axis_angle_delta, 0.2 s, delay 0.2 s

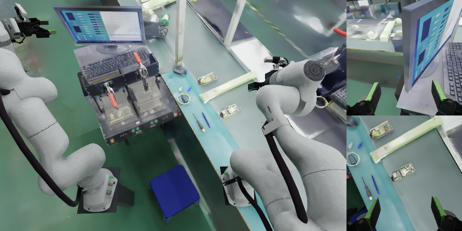R 346 -444 376, 45 1 -89, -2 -100 -2, 88. L 785 645 400, 61 -70 -37, -77 -63 -7, 88. Camera -179 0 1113, 47 -3 -88, -3 -100 1

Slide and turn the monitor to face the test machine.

left position: 2.5 -4.5 -2.2; rotation: 0.25 0.24 -0.94 2.8
